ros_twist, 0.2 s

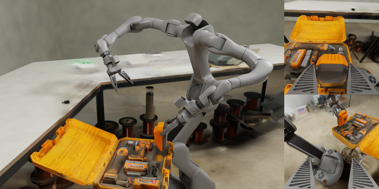R 430 -133 1125, -32 59 -74, 93 33 -14, 118. L 353 343 1018, 66 -38 -65, -48 -88 2, 100. Camera 962 1690 1760, -32 -88 -34, -94 34 0

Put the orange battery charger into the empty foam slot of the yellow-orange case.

right_twist: {linear: {x: 0.001, y: -0.001, z: -0.002}, angular: {x: 0.00, y: 0.00, z: 0.00}}
right_gripper: {position: 0.120}
left_twist: {linear: {x: -0.002, y: 0.001, z: -0.003}, angular: {x: 0.00, y: 0.00, z: 0.00}}
left_gripper: {position: 0.080}
